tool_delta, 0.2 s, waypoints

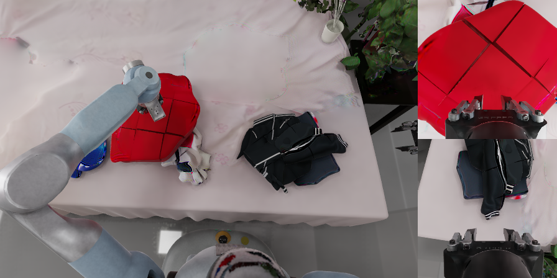R 578 787 294, -6 96 26, -23 -27 94, 49. L -211 902 455, -12 96 24, -87 1 -50, 32. Camera 1127, 0 94 35, 100 0 0

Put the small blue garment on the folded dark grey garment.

R500499500500500500502 L495530458499502500512
